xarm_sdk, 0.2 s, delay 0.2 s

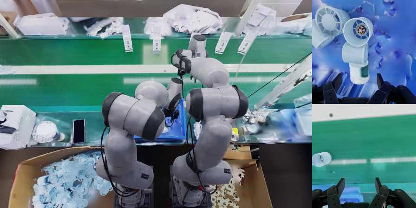R 630 -190 187, -2 5 -100, -5 -100 -4, 68. L 346 -42 86, -30 14 -95, 11 -98 -18, 76. Camera -107 46 1220, 46 -2 -89, -2 -100 1
right.set_servo_cartesian([630.4, -190.0, 186.9, -177.5, 1.4, -2.8])
right.set_gripper_position(650)
left.set_servo_cartesian([345.6, -41.7, 86.2, -169.5, 15.9, 9.3])
left.set_gripper_position(723)

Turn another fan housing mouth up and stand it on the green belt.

right.set_servo_cartesian([620.9, -207.3, 197.4, -179.9, 0.0, 0.1])
right.set_gripper_position(644)
left.set_servo_cartesian([349.2, -38.0, 83.2, -164.0, 16.0, 12.5])
left.set_gripper_position(727)
